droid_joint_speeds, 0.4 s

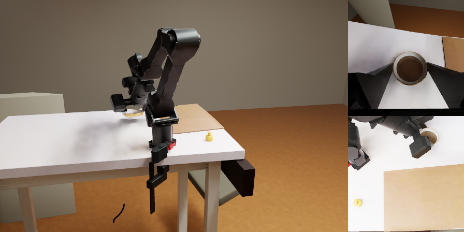R joints 61 56 15 -6 0 0, 125 223 42, 32 58 -75, 87 -49 -1, 73. Camera -785 -574 447, 78 53 -33, 56 -83 0

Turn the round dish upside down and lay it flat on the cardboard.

[-0.09, 0.05, 0.28, -0.57, 0.00, 0.00, 0.18]
